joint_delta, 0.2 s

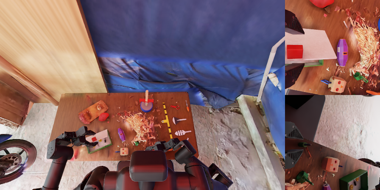R joints 16 -43 26 -145 15 33 76, 160 -12 91, -23 67 -70, 95 33 0, 22. L joints 51 53 50 -131 9 33 -80, 266 374 139, 15 -45 -88, -92 -38 3, 65. Camera 64 8 1268, 45 1 -90, -1 -100 -1

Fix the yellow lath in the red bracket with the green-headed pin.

R500500500500500500500499 L480527499519508501505501
